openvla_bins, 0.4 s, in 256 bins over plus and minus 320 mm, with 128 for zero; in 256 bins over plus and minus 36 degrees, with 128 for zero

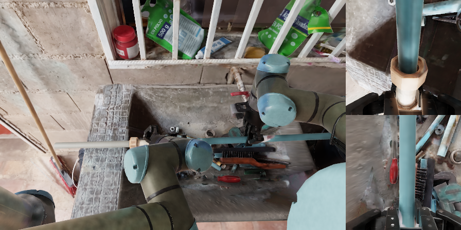R 270 91 758, 2 71 70, -4 -70 71, 26. L -103 102 747, -53 3 85, 2 100 -2, 32. Camera 892, 2 -53 -85

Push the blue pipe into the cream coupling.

127 130 126 145 130 130 0 128 128 128 128 128 128 1
